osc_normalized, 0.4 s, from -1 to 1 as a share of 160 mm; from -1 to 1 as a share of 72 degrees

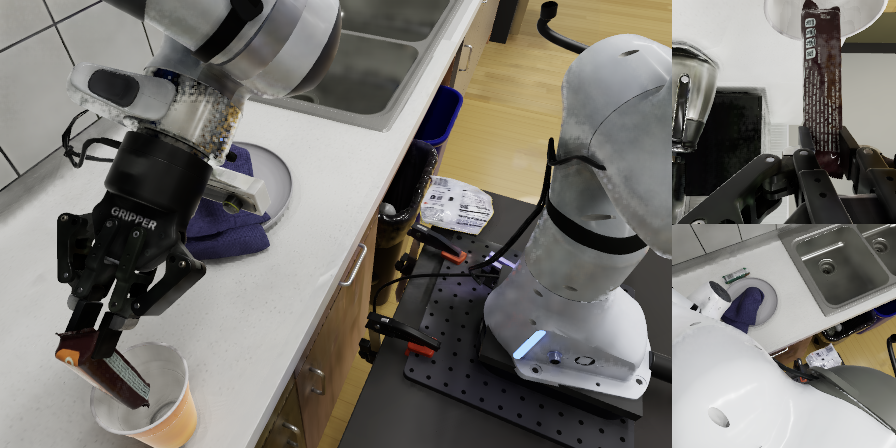R 380 344 302, -1 85 -53, -100 -2 -2, 23. Camera 129 420 625, 28 -61 -74, -91 -41 0

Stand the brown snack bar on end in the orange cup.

[-0.004, 0.033, -0.253, -0.020, 0.005, -0.002, 1.00]
